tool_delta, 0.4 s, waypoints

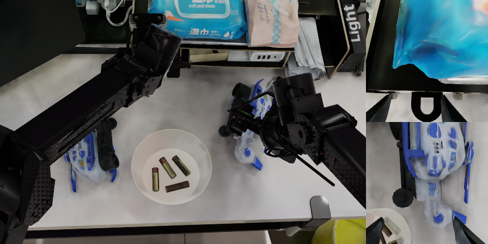R 174 755 358, -27 89 36, 88 38 -29, 76. L -34 763 543, -1 70 72, 100 0 1, 57. Camera 849, 4 89 45, 100 -5 0

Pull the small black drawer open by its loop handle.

R500500500500500500499 L488499514499497502458
